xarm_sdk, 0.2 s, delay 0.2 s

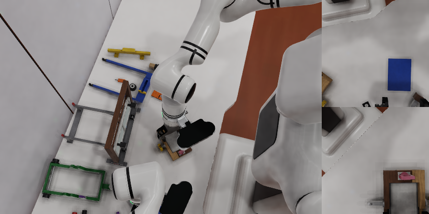R 276 -17 37, -1 1 -100, 70 71 0, 53. L 294 196 65, 0 0 -100, 17 99 0, 56. Camera 227 260 949, 11 -36 -93, -96 -29 0
right.set_servo_cartesian([276.1, -17.4, 36.8, -180.0, -0.6, 135.4])
right.set_gripper_position(729)
left.set_servo_cartesian([293.6, 195.6, 64.7, -179.9, -0.1, 170.3])
left.set_gripper_position(765)

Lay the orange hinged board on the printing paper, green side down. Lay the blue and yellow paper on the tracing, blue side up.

right.set_servo_cartesian([303.7, -53.2, 51.5, -179.8, -0.5, 144.7])
right.set_gripper_position(721)
left.set_servo_cartesian([294.1, 196.2, 64.5, -179.9, -0.1, 170.4])
